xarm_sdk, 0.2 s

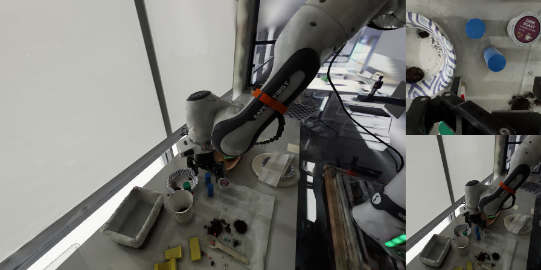R 562 146 116, -2 -2 -100, -99 -10 2, 88. Camera 362 467 579, 45 -70 -56, -86 -51 -6
arm.set_servo_cartesian([562.2, 146.3, 115.5, 178.9, -1.1, -84.1])
arm.set_gripper_position(847)

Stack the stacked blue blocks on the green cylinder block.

arm.set_servo_cartesian([555.7, 140.0, 88.6, 180.0, -0.1, -86.1])
